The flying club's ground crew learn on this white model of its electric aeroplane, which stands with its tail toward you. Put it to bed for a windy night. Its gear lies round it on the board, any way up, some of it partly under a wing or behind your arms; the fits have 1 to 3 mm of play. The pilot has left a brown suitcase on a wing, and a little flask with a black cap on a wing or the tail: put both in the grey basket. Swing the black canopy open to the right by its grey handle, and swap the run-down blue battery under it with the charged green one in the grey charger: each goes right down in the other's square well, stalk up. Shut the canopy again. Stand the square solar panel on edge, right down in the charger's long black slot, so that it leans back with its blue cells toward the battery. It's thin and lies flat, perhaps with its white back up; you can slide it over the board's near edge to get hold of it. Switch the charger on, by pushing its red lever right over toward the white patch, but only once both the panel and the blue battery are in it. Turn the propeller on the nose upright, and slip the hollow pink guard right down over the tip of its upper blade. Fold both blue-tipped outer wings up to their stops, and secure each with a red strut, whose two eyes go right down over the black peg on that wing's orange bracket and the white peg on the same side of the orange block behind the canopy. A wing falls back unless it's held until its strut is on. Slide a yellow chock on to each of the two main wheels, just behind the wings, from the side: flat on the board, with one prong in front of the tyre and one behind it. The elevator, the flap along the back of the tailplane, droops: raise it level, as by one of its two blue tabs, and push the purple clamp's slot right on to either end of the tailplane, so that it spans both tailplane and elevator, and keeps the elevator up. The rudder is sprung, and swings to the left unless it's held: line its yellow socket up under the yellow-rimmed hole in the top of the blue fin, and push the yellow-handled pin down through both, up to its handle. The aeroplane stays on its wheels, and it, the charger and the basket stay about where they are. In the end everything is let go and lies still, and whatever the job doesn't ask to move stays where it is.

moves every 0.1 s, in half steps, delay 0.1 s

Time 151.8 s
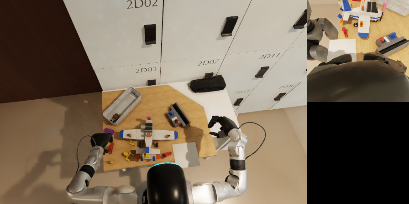C562 R565729335422563496495500600021e582718272 L439759323519598498513500599038e427701265

L495498504
hold
hold
hold
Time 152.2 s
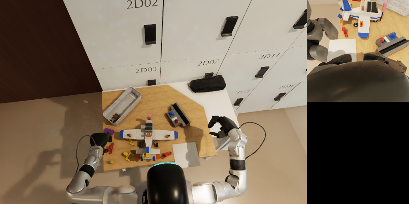C562 R565729335422563496495500600021e582718272 L438759323518598498512499599038e427701265

hold
L503512499
L504522501
L503528499
L499526494
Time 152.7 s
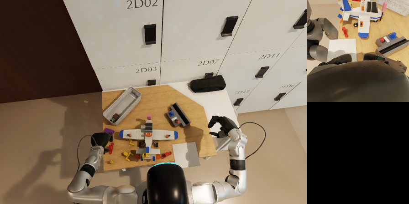C562 R565729335422563496495500600021e582718272 L439760324519598499513498599038e427703266

L497522493
L499520494
L499522494
L499524494
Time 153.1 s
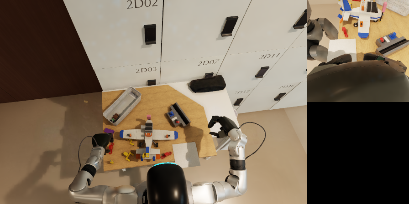C562 R565729335422563496495500600021e582718272 L439763324518598499513498599038e428705266

L499522494
L499514494
L500510493
L500506493
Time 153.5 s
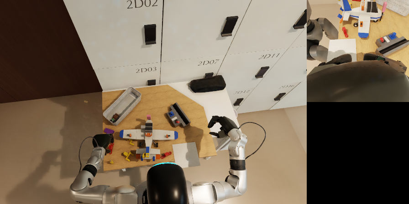C562 R565729335422563496495500600021e582718272 L439766324518598499513498599038e428707267

L499506494
L499506494497500501460
L499506494497500501460
L499506494498500499473
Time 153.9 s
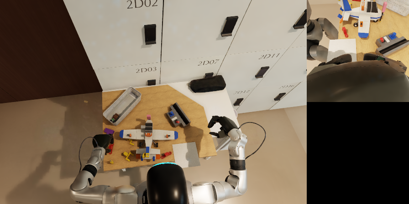C562 R565729335422563496495500600021e582718272 L439766324518598499513499599023e428707267

L501504496498500499488
L501504496498500499488
L501504496497500501488
L499504497
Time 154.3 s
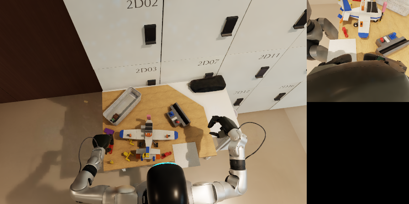C562 R565729335422563496495500600021e582718272 L439766324518598499513498599016e428707267

L499504497
L499504497
L501502496
L502502497
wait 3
R483514501513502506540 L499482497
R467526503526506512540 L499462497
